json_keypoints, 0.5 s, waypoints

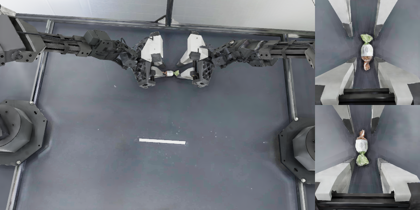R 251 -48 19, -2 71 -70, 100 4 1, 37. L 241 15 25, 7 -71 -70, -100 -9 -1, 28. Camera -160 16 858, 32 1 -95, 6 -100 1
{"right": {"points": [253.3, -133.5, 103.3, 221.9, -48.9, 19.1, 279.2, -46.6, 19.5]}, "left": {"points": [232.8, 100.3, 109.4, 217.4, 13.3, 24.7, 265.2, 17.4, 25.4]}}

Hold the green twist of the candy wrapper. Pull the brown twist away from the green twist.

{"right": {"points": [249.7, -132.3, 97.0, 217.4, -49.3, 11.8, 273.5, -46.1, 12.1]}, "left": {"points": [231.8, 100.8, 100.6, 215.1, 15.3, 14.7, 262.8, 19.3, 14.7]}}
